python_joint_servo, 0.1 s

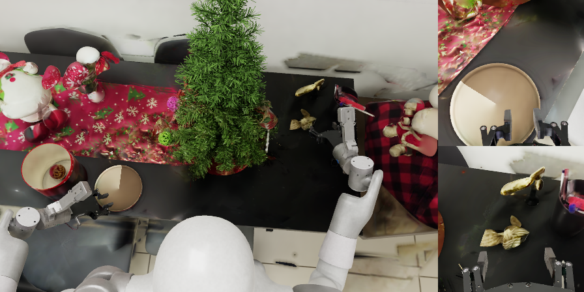R joints 14 18 14 -95 -10 53 44, 572 -318 160, 79 23 -57, 28 -96 0, 71. L joints 64 61 -37 -103 -37 -2 -51, 274 364 93, 47 -61 -64, -79 -62 1, 27. Camera 20 -4 1299, 37 2 -93, 10 -100 2
right.servo_j([0.246, 0.318, 0.248, -1.663, -0.172, 0.921, 0.764])
right.gripper.move(0.071)
left.servo_j([1.118, 1.073, -0.644, -1.795, -0.646, -0.038, -0.892])
left.gripper.move(0.027)

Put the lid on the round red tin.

left.servo_j([1.111, 1.081, -0.623, -1.792, -0.642, -0.048, -0.883])
left.gripper.move(0.028)
